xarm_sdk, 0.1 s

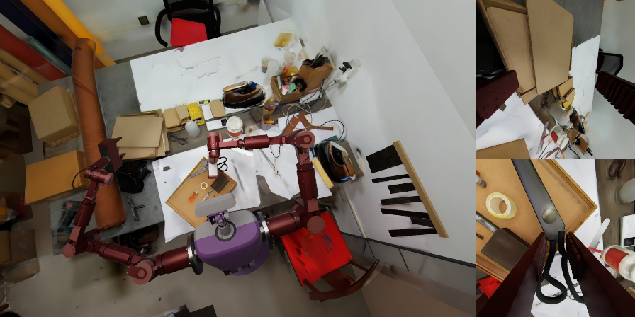R 398 2 255, 6 17 -98, 97 -24 2, 22. L 662 466 267, 62 -17 -76, 73 -23 65, 92. Camera 139 -80 1417, 22 -7 -97, -29 -96 0
right.set_servo_cartesian([398.1, 2.4, 255.3, 179.1, -10.3, 76.2])
right.set_gripper_position(201)
left.set_servo_cartesian([662.0, 466.3, 267.1, 139.7, -1.4, 73.4])
left.set_gripper_position(849)

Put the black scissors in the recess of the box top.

right.set_servo_cartesian([386.5, 52.9, 240.2, 179.7, -10.7, 88.1])
right.set_gripper_position(0)
left.set_servo_cartesian([662.1, 466.5, 267.4, 139.8, -1.4, 73.3])
left.set_gripper_position(850)
